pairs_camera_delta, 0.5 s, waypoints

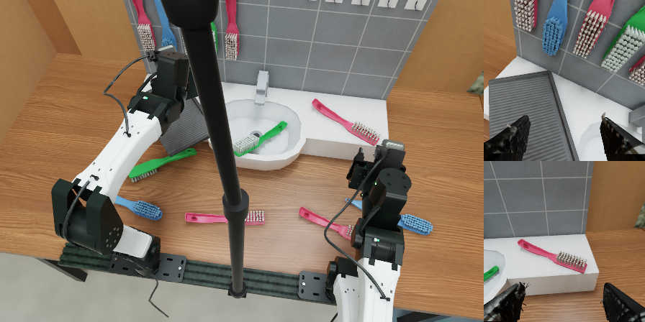R 305 -12 815, 23 -68 70, 97 20 -12, 57. L -164 -211 912, -7 -48 87, 96 -28 -8, 61. Camera 981, 0 -51 -86

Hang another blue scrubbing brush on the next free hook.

R: position x=+0 y=+0 z=+0 grip=-1 | L: position x=-114 y=+127 z=+29 rotation rx=-23.2 ry=+0.6 rz=-26.6 grip=+1
